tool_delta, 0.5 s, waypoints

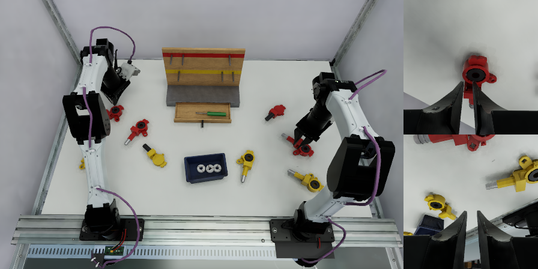R 325 814 433, -1 100 -1, 66 0 -75, 14. L -345 879 656, 6 99 13, 76 4 -64, 14. Camera 938, 0 87 50, 100 0 0

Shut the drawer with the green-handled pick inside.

R500499500500500500499 L493508500495495500499
